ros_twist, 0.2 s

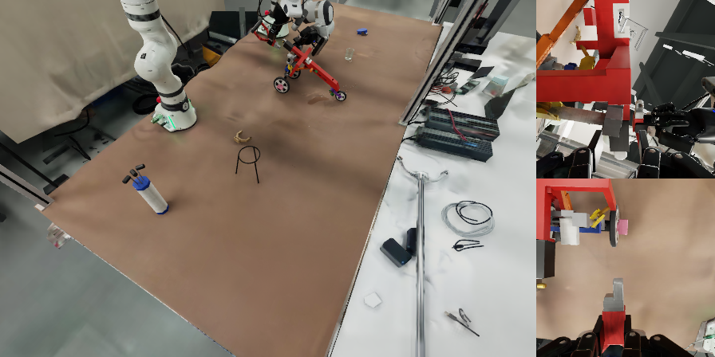R 288 -108 287, -39 1 -92, 10 -99 -6, 23. L 337 35 221, -18 -98 11, 45 2 89, 41. Camera 855 -1124 852, -29 49 -82, 87 49 -2

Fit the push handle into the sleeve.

right_twist: {linear: {x: -0.073, y: 0.245, z: -0.007}, angular: {x: -0.13, y: 0.18, z: -0.16}}
right_gripper: {position: 0.000}
left_twist: {linear: {x: 0.000, y: 0.000, z: 0.000}, angular: {x: 0.00, y: 0.00, z: 0.00}}
left_gripper: {position: 0.040}
